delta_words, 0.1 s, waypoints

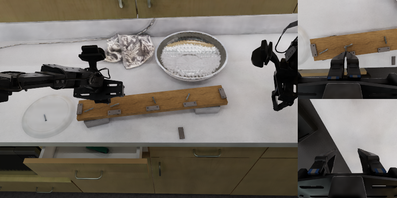R 369 580 430, 0 100 -1, 37 1 93, 62. L -174 599 465, 7 92 39, 100 -5 -5, 2. Camera 715, -4 79 61, 100 6 0

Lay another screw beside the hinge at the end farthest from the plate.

R right 0 tipaway 0 open 1 L right 26 away 10 cw 1 close 2
